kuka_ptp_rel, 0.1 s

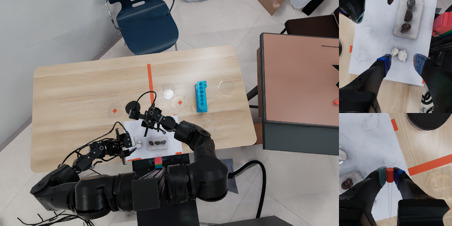R joints 35 7 -64 67 30 17 -65, 267 32 50, 8 23 -97, 93 -37 -1, 9. L joints -7 -61 56 103 -21 -30 12, 161 102 86, 9 -62 -78, -99 -14 0, 35. Camera 68 -54 1015, 23 -4 -97, -14 -99 0

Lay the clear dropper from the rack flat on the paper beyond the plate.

R: PTP_REL {A1 0.26, A2 -1.38, A3 -0.76, A4 -2.43, A5 -0.49, A6 0.51, A7 0.63}
R: GRIP(0.0)
L: GRIP(36.5)
